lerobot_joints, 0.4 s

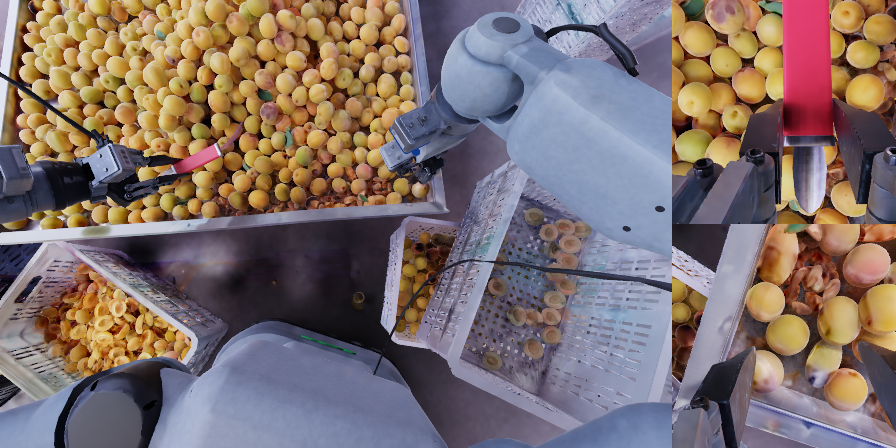R joints -115 -69 85 89 43 -4 -72, 460 -36 542, -5 9 -99, 70 71 3, 56. L joints 152 -34 -135 -125 -53 32 61, 321 353 607, 56 -46 -69, -75 -64 -18, 25. Camera 209 29 1146, 17 5 -98, 29 -96 0
{"right_j1.pos": -115.4, "right_j2.pos": -68.6, "right_j3.pos": 85.5, "right_j4.pos": 88.8, "right_j5.pos": 43.0, "right_j6.pos": -4.3, "right_j7.pos": -72.1, "right_grip.pos": 55, "left_j1.pos": 152.2, "left_j2.pos": -34.0, "left_j3.pos": -135.1, "left_j4.pos": -125.0, "left_j5.pos": -53.2, "left_j6.pos": 31.6, "left_j7.pos": 61.1, "left_grip.pos": 24}

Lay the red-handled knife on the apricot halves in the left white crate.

{"right_j1.pos": -117.4, "right_j2.pos": -71.1, "right_j3.pos": 80.1, "right_j4.pos": 87.3, "right_j5.pos": 37.7, "right_j6.pos": 1.5, "right_j7.pos": -72.1, "right_grip.pos": 56, "left_j1.pos": 153.1, "left_j2.pos": -42.8, "left_j3.pos": -136.2, "left_j4.pos": -122.4, "left_j5.pos": -51.4, "left_j6.pos": 29.6, "left_j7.pos": 67.7, "left_grip.pos": 14}
